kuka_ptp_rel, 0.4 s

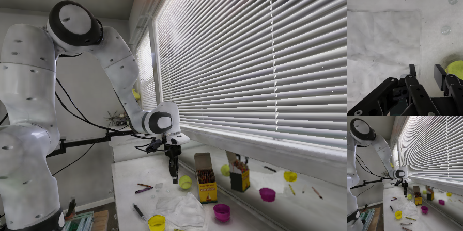R joints 2 10 21 -142 -8 151 52, 440 195 86, 1 0 -100, 38 93 0, 32. Camera 263 -527 416, 26 96 -6, 96 -27 -9

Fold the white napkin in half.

PTP_REL {A1 1.13, A2 4.73, A3 -2.02, A4 0.90, A5 -3.39, A6 3.31, A7 2.13}
GRIP(32.5)
